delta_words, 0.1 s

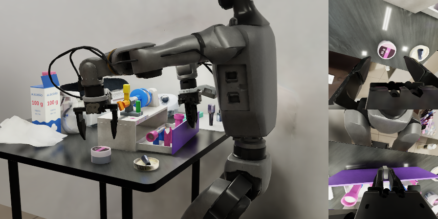R 87 276 1115, 13 98 -15, -36 -10 -93, 12. L -166 269 956, 6 100 2, 99 -6 -11, 73. Camera 340, 0 21 98, 100 -1 0

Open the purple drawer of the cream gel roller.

R right 10 down 2 near 3 tipnear 1 ccw 1 tipright 2 close 12 L right 0 open 1
